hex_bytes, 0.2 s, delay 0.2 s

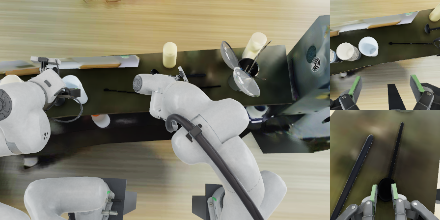R 102 1158 532, 62 74 28, 42 0 -91, 31. L -353 792 354, 2 87 49, 100 1 -6, 91. Camera 1188, 1 94 33, 100 -1 0

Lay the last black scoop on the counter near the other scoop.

8047FD801800800800A64800800800800800800000
